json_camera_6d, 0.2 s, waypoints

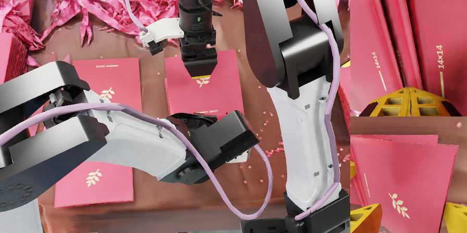R 41 -105 789, 4 66 75, -13 -74 66, 60. L 42 24 785, 6 -27 96, -7 96 27, 0. Camera 724, -1 -47 -88
{"right": {"position": [0.041, -0.105, 0.789], "rotation": [-0.990, 0.129, -0.057, -0.134, -0.743, 0.656], "gripper": 0.060}, "left": {"position": [0.042, 0.024, 0.785], "rotation": [0.995, 0.086, -0.041, -0.072, 0.959, 0.274], "gripper": 0.000}}

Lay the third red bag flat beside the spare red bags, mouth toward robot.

{"right": {"position": [0.045, -0.084, 0.730], "rotation": [-0.989, 0.137, -0.053, -0.136, -0.708, 0.693], "gripper": 0.060}, "left": {"position": [0.042, 0.024, 0.785], "rotation": [0.995, 0.087, -0.040, -0.073, 0.959, 0.273], "gripper": 0.000}}
